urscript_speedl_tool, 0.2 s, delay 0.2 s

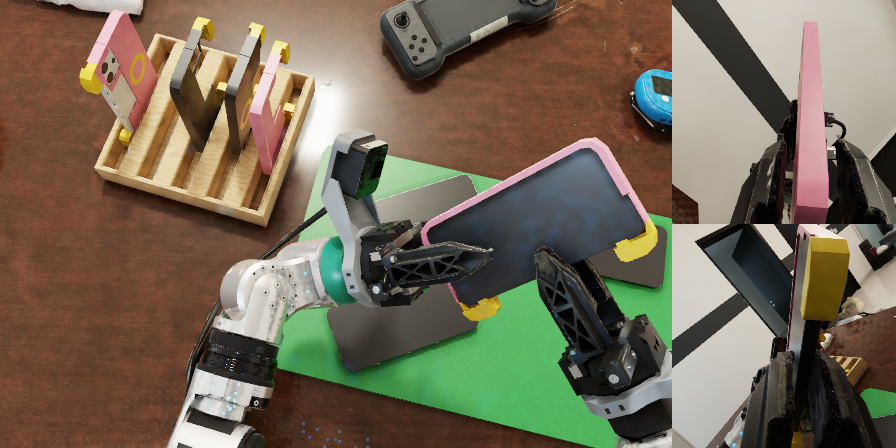R 155 460 127, -51 -25 82, 52 67 53, 7. L 109 479 139, 80 -60 -5, -52 -66 -54, 33. Camera 705, 0 95 32, 100 0 0

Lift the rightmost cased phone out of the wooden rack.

speedl(in_tool([-0.003, 0.000, -0.001, 0.00, 0.00, 0.00]), a=5) # right
rq_move(255) # right
speedl(in_tool([0.000, 0.000, 0.000, 0.00, 0.00, 0.00]), a=5) # left
rq_move(145) # left
